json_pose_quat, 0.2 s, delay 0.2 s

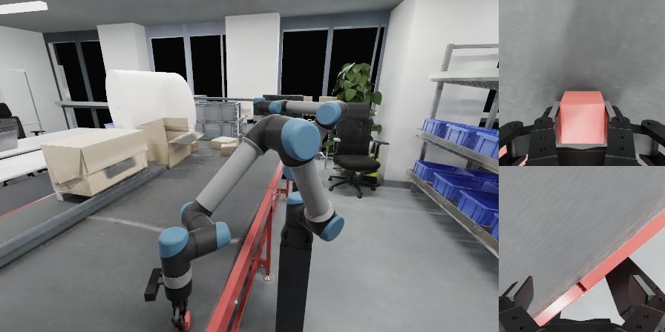R 327 -304 295, -1 -1 -100, -66 -75 1, 85. L 303 820 26, 1 0 -100, 37 -93 0, 33. Camera -24 1265 701, 24 -91 -34, -97 -26 0
{"right": {"position": [0.327, -0.304, 0.295], "rotation": [0.004, 0.935, -0.354, -0.003], "gripper": 0.085}, "left": {"position": [0.303, 0.820, 0.026], "rotation": [0.002, -0.983, -0.186, -0.003], "gripper": 0.033}}

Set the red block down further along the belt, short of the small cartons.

{"left": {"position": [0.306, 0.790, 0.086], "rotation": [0.001, -0.983, -0.184, -0.002], "gripper": 0.000}}
